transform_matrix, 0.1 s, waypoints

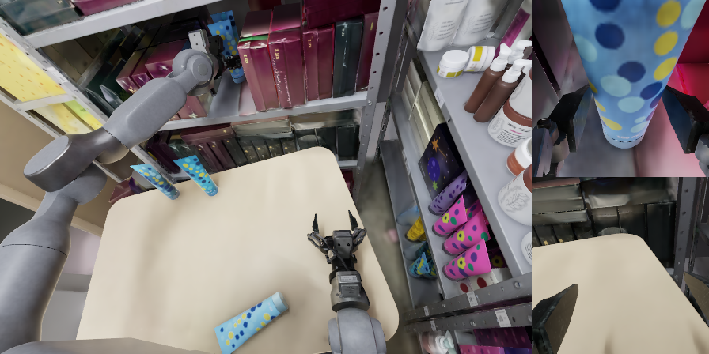R 424 -209 88, 95 14 -26, 15 -99 1, 88. L 908 132 279, 88 2 -48, 2 -100 1, 57. Camera 148 -206 728, 51 27 -82, 14 -96 -23
right matrix: 0.259 0.153 0.954 0.424 0.052 -0.988 0.144 -0.209 0.965 0.012 -0.263 0.088; gripper: 0.088
left matrix: 0.482 0.024 0.876 0.908 0.020 -1.000 0.017 0.132 0.876 0.009 -0.482 0.279; gripper: 0.057

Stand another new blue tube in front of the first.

left matrix: 0.488 0.017 0.873 0.906 0.009 -1.000 0.014 0.132 0.873 0.001 -0.488 0.275; gripper: 0.016
